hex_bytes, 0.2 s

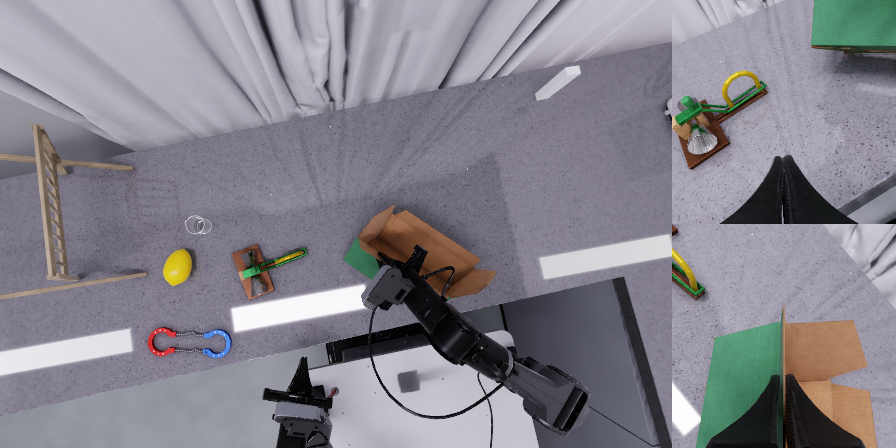R 99 667 -23, -40 76 51, 51 -28 82, 3. L -73 708 -253, 8 55 83, 95 22 -24, 0. Camera 867, 0 100 8, 100 0 0

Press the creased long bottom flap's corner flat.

8126617F276480476BFFF800800800800800800FFF
